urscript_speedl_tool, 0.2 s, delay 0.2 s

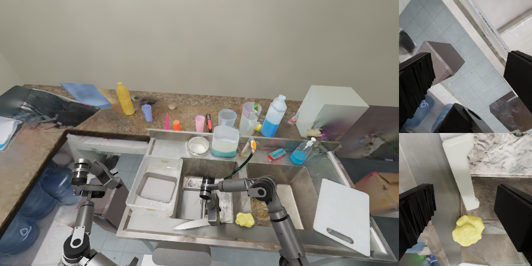R 129 1046 341, 30 95 1, 5 -2 100, 60. L -445 887 472, 4 97 26, 73 15 -67, 72. Camera 1123, 1 73 69, 100 -2 0

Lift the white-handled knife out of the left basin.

speedl(in_tool([0.010, -0.006, -0.005, -0.01, 0.00, -0.03]), a=5) # right
rq_move(64) # right
speedl(in_tool([0.000, 0.000, 0.000, 0.00, 0.00, 0.00]), a=5) # left
rq_move(4) # left
